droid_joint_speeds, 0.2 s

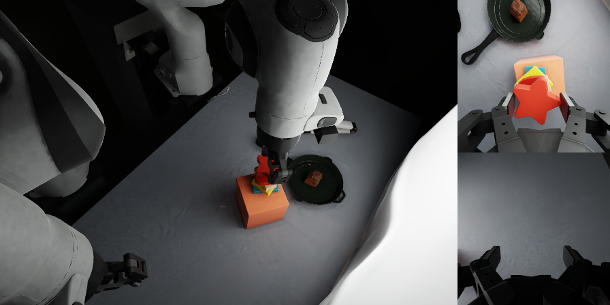R joints -15 -18 9 -149 3 132 -23, 413 -292 230, 1 -1 -100, -51 -86 0, 82. L joints -48 -3 26 -136 2 134 -119, 456 65 205, 1 0 -100, 77 -63 0, 56. Camera 585 -200 701, -36 39 -84, 73 68 0

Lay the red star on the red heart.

[0.00, 0.00, 0.00, 0.00, 0.00, 0.00, 0.00, 0.03, 0.00, 0.05, 0.00, -0.07, -0.03, 0.11, 0.02, 0.81]
